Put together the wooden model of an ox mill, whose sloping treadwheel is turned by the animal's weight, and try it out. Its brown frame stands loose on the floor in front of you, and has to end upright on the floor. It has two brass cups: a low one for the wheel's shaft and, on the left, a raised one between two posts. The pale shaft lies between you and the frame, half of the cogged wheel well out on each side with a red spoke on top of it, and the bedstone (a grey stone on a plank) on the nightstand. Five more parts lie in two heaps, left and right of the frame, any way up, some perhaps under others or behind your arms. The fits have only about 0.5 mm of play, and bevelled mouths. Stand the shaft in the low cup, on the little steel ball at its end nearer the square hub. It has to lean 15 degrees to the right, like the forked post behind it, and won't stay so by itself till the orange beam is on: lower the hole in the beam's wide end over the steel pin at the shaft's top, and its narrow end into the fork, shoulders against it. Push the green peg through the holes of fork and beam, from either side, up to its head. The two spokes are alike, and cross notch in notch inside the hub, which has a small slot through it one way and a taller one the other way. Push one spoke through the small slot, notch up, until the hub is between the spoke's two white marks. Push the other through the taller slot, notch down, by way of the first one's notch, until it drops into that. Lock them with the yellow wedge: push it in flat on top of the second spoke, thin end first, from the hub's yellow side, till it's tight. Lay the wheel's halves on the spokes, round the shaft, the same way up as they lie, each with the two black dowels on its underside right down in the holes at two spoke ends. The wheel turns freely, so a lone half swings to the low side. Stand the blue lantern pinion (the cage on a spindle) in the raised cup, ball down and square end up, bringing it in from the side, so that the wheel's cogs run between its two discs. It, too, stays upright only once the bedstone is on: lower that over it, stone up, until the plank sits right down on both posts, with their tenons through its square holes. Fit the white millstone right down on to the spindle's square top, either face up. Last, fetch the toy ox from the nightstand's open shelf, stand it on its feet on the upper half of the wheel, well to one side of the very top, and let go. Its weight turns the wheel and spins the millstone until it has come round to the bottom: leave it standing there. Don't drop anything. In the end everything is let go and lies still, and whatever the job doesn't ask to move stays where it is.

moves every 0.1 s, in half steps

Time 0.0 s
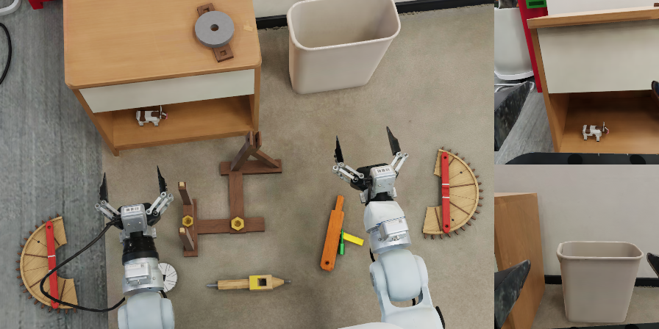C571 R555759360485502599599493515102e581756196 L440761340483504598598506517102e469756176

R499514494496502501460 L508510491495500493460
R500528488490504500460 L514522480490500486460
R496558475479508502464e531488487 L527542460480502474469e473476459
R496574467473510503483e537486484 L540558446472504465488e462470449
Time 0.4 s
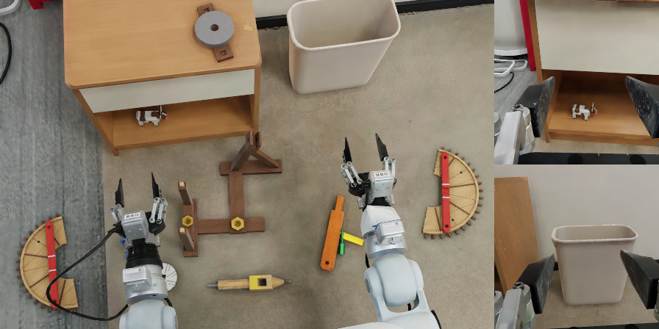C571 R556768357490512599599495510059e583755194 L443768335484517597598493517062e468754171

R488598455467508502494 L554568434465506459500
R490608452463512504500 L558572427462504453500
R493614448460516505500e498494489 L552572422462502451500e491468458
R495614448460516505500e508498499 L548574421462502453500e476472465
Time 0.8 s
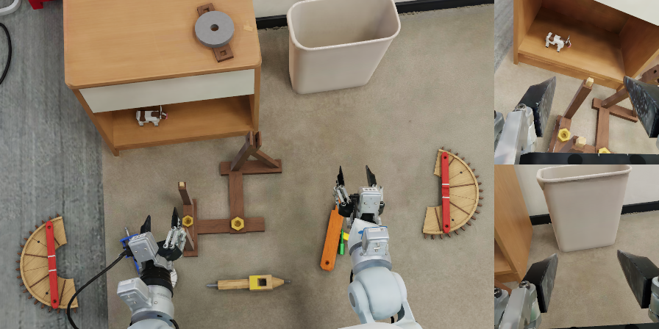C571 R556787349499535594600500501056e582753191 L454783322496544590592467520060e467748163

R491616450461512503500 L551578428461500457500
R491616450460514505500 L550576438461494457500
R492614452460514505500e481512517 L549572452460484460500e546510516
R494614452460514505500e493516527 L545568463459474466500e506518525
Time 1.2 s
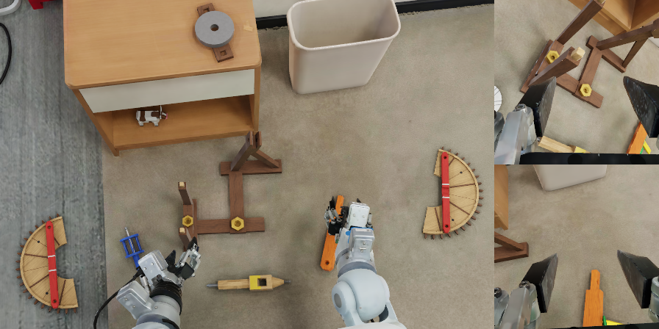C571 R555814337507564577599502489056e577755193 L466801307511570571574447542060e473748164

R496612455461514503500 L556568473459470470500
R492612454463514504500 L558568480456468474500
R495602459467514504500e495520540 L563566487456466472500e492542568
R496592463469512503500e504520543 L559566488456468474500e473544572
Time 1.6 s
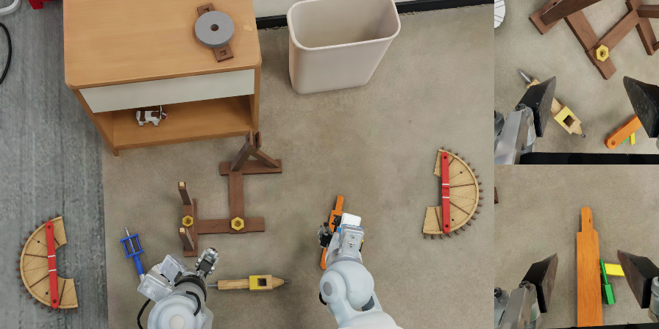C571 R554836327511582556598501478056e575758199 L477816301512587547547453575060e475755175

R498562477478506500500 L556568483456468474500
R499542486486504500500 L555568485456466474500
R499522494494502501500e521506520 L558570484454466474500e478532579
R500508498e539504519 L556570483454466476500e472528580
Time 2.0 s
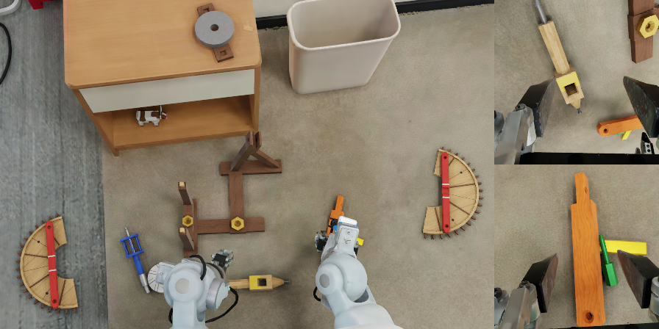C571 R554844324512587548597500475056e576760203 L489830297522595520517476595060e473762190

R504500503 L546566484459470479500
R497498504 L541560485463474479500
Re535502518 L531544487472480485500e478510543
Re548502525 L515530495481486493500e468506531
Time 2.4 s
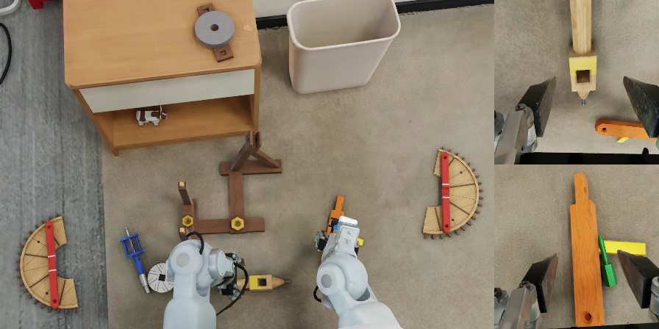C571 R554844324512587548597500476056e581760206 L497840294533594503498498600060e470765201

L505516495491494496500
R496500499 L502506498
R496502497
R500502498
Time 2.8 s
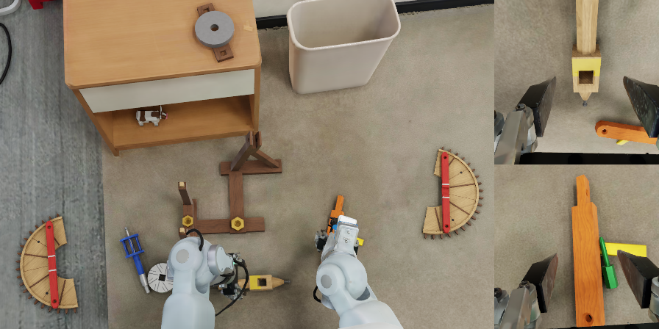C571 R553843324512587548597500476056e583761207 L497841294534594501496500600060e468765203

R504502499
hold
hold
hold
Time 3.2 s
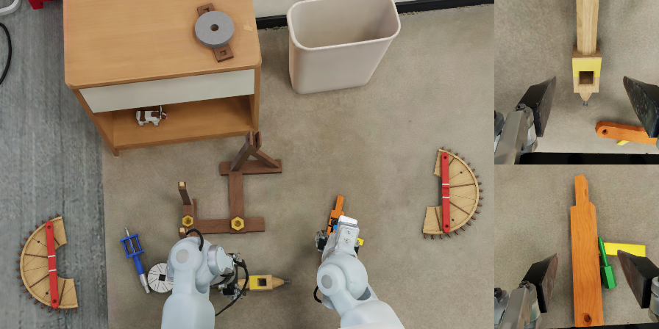C571 R554843324512587548597500476056e584761207 L497841294534594501496500600060e468765203

hold
hold
R498502500491502492500
R496504499483504483500
R482504507470506472500e453530593 L504514501e459500503
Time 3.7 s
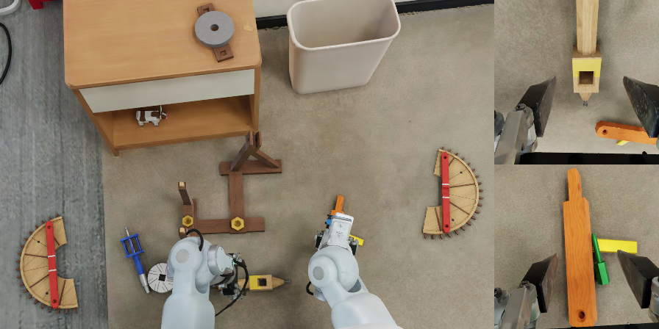C571 R554845323522590538596487474056e579763213 L497842294534594501496500600060e468765203

R482508507460506464500e477530650 L508528499e448500505
R484510522467502466500 L511552494
R498520522473500469500 L525564494500500502500
R505542509482502485500e486500577 L525560494e479500513
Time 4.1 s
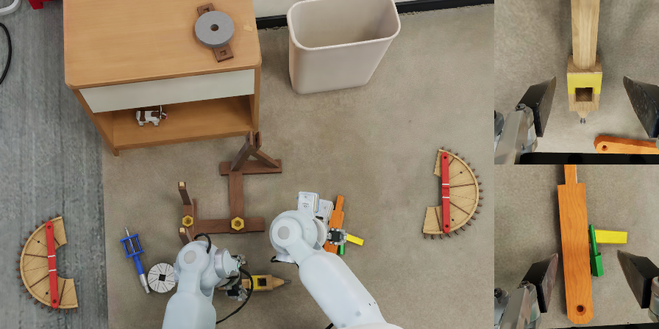C571 R553849324542589517590462477056e573766237 L500851295534594502495499600060e462765204

R520550514493500493500 L523552494e466500518
R527542507 L507538495
R518528503e533496530 L511526494
R508516503e537494531 L509514497e469498515
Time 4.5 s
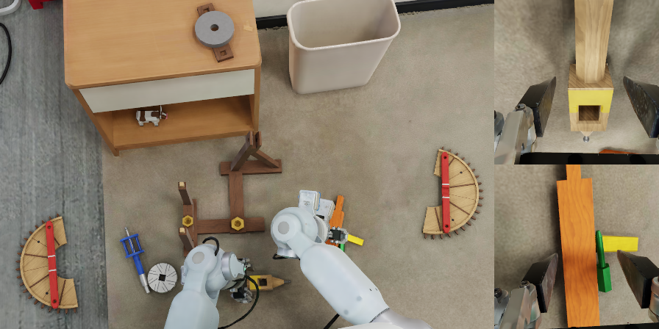C571 R556856325544589514589460477056e576766244 L503858294534594502495500600060e458765207

R509506508 L506508499e456496517
L496506499
Re511498506 L504500499
R492504501500500502460e511496516 L504500499500500500460
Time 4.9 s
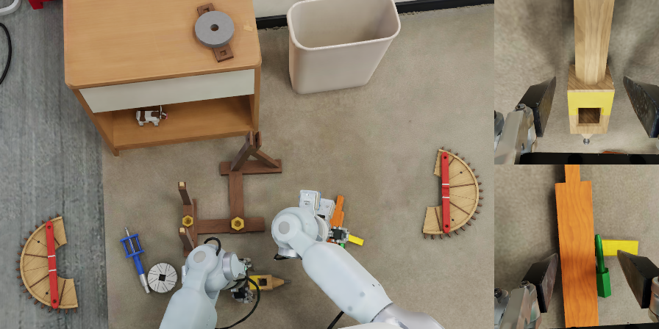C571 R556857326544588515589459478050e579765247 L503859294533594502496500600055e453765209

R485506505500500500460 L502500498500500500460
R487492504500500500460 L502490498500500500460e466494510
R492478501500500500471e523494518 L502482498500500500467e455492512
R494462501502500502470e500502486 L497454504502504502467
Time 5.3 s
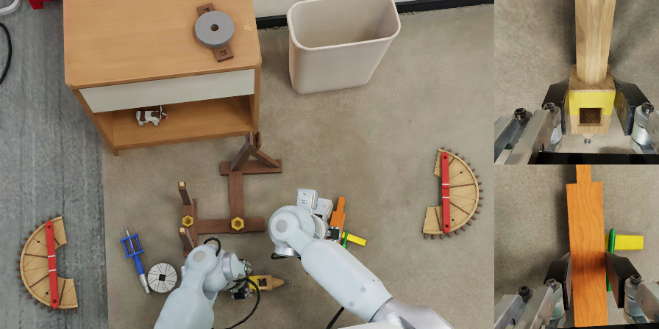C571 R555854326545588514588459478030e579765249 L502857293533594501495501600034e448764210

R499450508502498500470 L505428505502502500467
R489474494 L505424509
R490500486499504506490e493502484 L503432505e453488512
R503502496e515500505 L502462502e461490513
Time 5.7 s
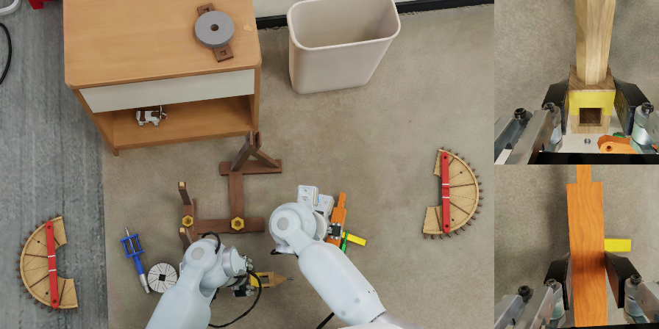C571 R555850326544588515589459478030e573766242 L503844294533594501495500600034e442763210

L497486504
R496496501 L502498498
R498496502
hold
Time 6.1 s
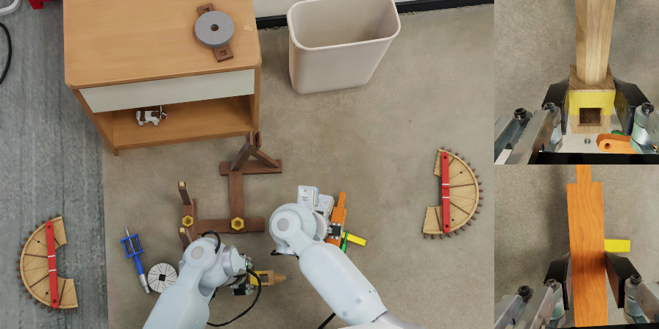C571 R555850327544588515589460478030e574766242 L503843294533594502496500600034e441762211

hold
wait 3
L500498502506506499490
L500498502512512500490
L500494502522524504490
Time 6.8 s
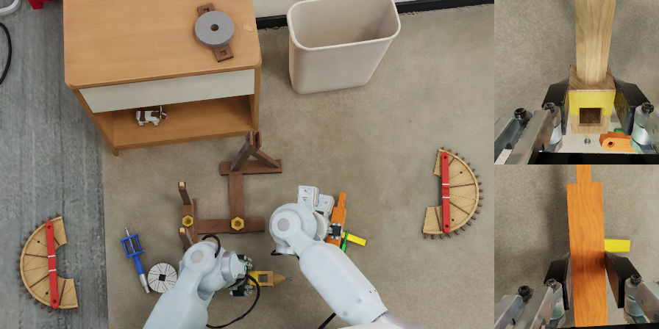C571 R555849327544588515589460478030e574766242 L502843295533594506503493600034e438761209

L502490502532534506490e452480483
L504488501538542505490e441474475
L502488498542546505490
L504488499544546506490
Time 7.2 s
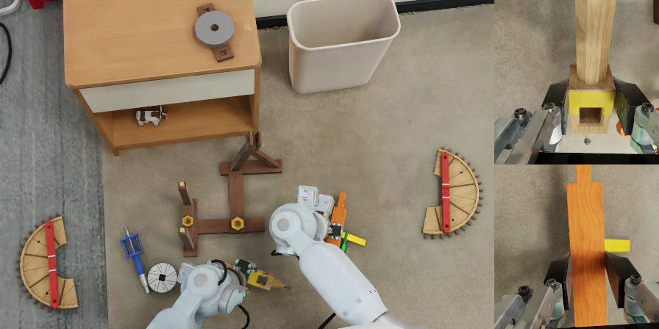C571 R555849327544588515589460478030e574766242 L502840297533591524533465588034e427756205

L503488496544546506490
L503488496542548505490
L503488496542546505490
L502488502543544508490
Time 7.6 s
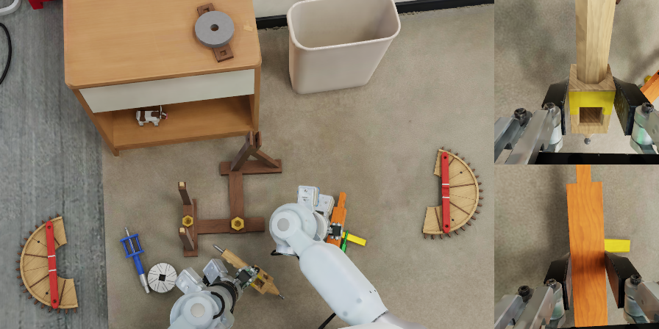C571 R555849327544588515589460478030e574766242 L502837298539584539558445560034e417749201

L502490502543546510490
L501486516542542518490
L496484532541536523490e486492512
L503474549544532528490e499502516
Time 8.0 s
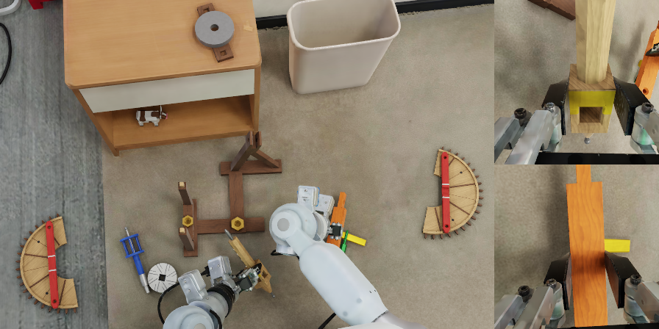C571 R555849327544588515589460478030e574766242 L503834301543574552578441520034e410745202

L498476557543528534490
L503472562545528534490
L505470566545528534490
L503474563543528534490
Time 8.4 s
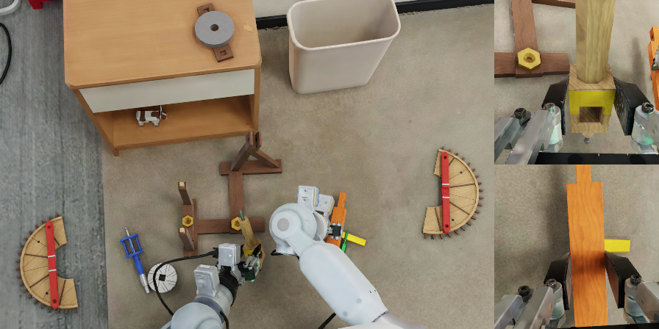C571 R555849327544588515589460478030e574766242 L502827315537563568592467481034e410745209

L503472565545526534490
L501474565544526536490
L501476563544528536490
L497484560541524532490e507506530
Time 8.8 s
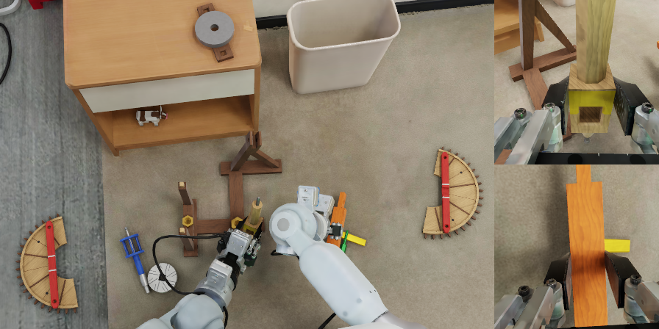C571 R555849327544588515589460478030e574766242 L503821328537548580590503457034e410746217

L495498552536522529490e512508526
L494518535523514520490
L489532527514508513490
L494534513507504505490
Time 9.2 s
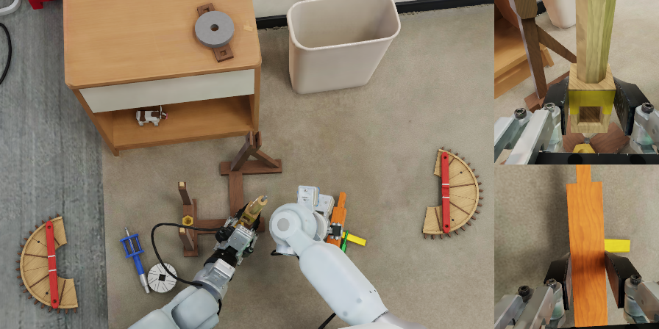C571 R555849327544588515589460478030e574766242 L502824335540540583584521450034e413748221

L493532505
L498516502
L500506502
hold
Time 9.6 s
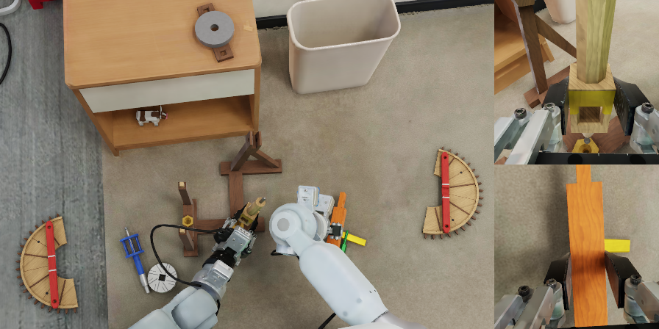C571 R555849327544588515589460478030e574766242 L501827335539540583584522450034e414749221

hold
L502498502
L502498502
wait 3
L498506500
L494514499
L492520499
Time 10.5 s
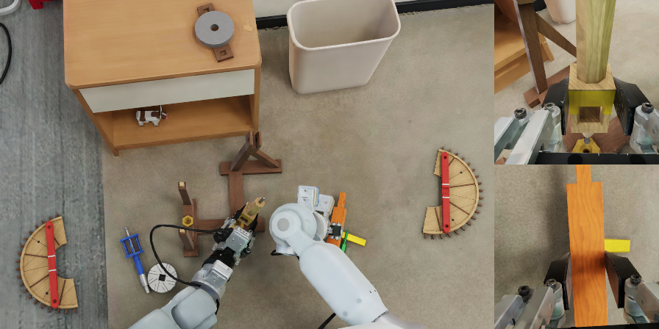C571 R555849327544588515589460478030e574766242 L501828335540539583584522450034e414749221

L490520498
L494512497
L496510497
L498510498
